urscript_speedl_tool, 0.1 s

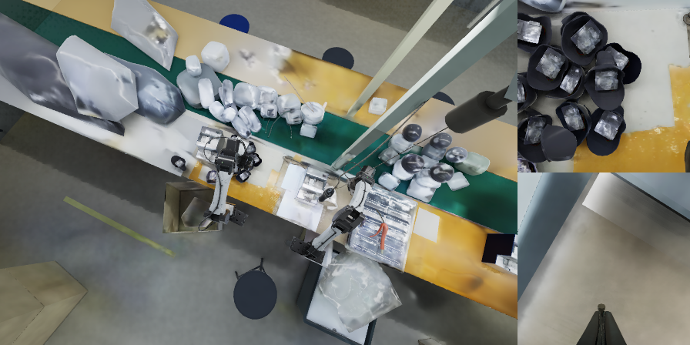R 597 1284 255, 15 99 1, 13 -1 -99, 2. L -76 1042 373, 21 89 41, 91 -2 -42, 98. Camera 1343, 2 96 27, 100 -2 0

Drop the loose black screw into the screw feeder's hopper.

speedl(in_tool([0.000, 0.000, 0.000, 0.00, 0.00, 0.00]), a=5) # right
rq_move(255) # right
speedl(in_tool([0.000, 0.000, 0.000, 0.00, 0.00, 0.00]), a=5) # left
rq_move(0) # left
